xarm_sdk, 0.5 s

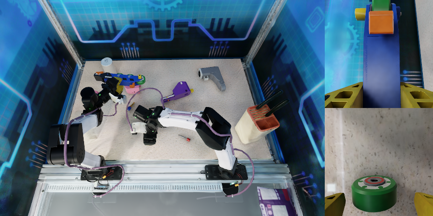R 185 83 47, 0 28 -96, 100 5 1, 70. L 397 211 227, 78 -63 -2, -4 -1 -100, 33. Camera -164 -8 951, 49 1 -87, 0 -100 -2
right.set_servo_cartesian([185.3, 83.4, 46.7, 179.3, -16.2, 92.9])
right.set_gripper_position(639)
left.set_servo_cartesian([396.5, 210.8, 226.7, -91.4, -2.1, -128.9])
left.set_gripper_position(297)

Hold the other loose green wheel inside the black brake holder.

right.set_servo_cartesian([182.6, 87.3, 27.0, 180.2, -15.0, 92.7])
right.set_gripper_position(650)
left.set_servo_cartesian([396.6, 210.8, 226.8, -91.3, -2.1, -128.9])
left.set_gripper_position(173)
